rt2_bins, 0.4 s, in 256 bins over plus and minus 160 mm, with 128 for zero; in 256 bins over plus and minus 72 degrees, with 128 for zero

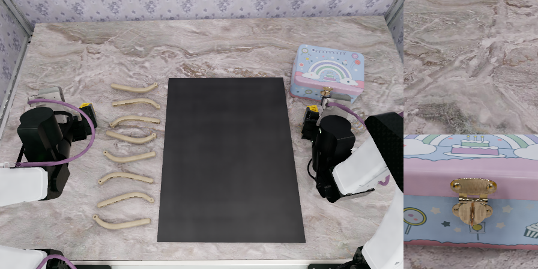R 391 -295 41, 92 -23 -33, -23 -97 4, 34. L 375 351 81, 87 25 -42, 25 -97 -7, 93. Camera 1 -1 704, 44 2 -90, 0 -100 -2

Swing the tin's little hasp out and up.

0 128 128 128 128 128 128 163 128 128 128 128 128 128 0
